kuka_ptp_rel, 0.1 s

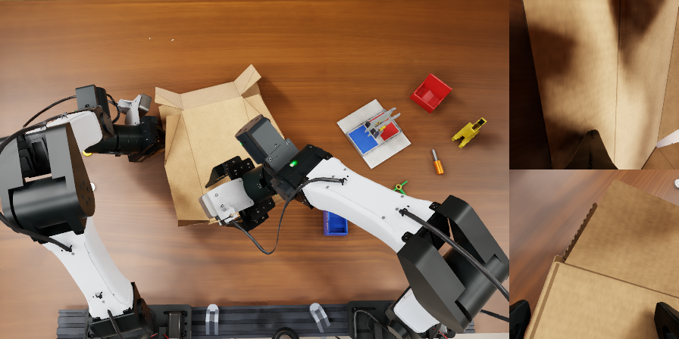R joints 43 100 62 -25 -35 -73, 216 88 111, -14 67 -73, 85 46 25, 80. L joints 13 124 67 -29 49 -2, 384 204 14, 21 -74 -64, 12 -63 77, 0. Camera 32 32 908, 30 -1 -95, -2 -100 0

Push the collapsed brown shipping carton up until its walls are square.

R: PTP_REL {A1 -0.97, A2 2.28, A3 3.95, A4 -1.83, A5 -0.49, A6 -1.04}
L: PTP_REL {A1 0.05, A2 0.04, A3 0.09, A4 -0.02, A5 0.24, A6 0.07}
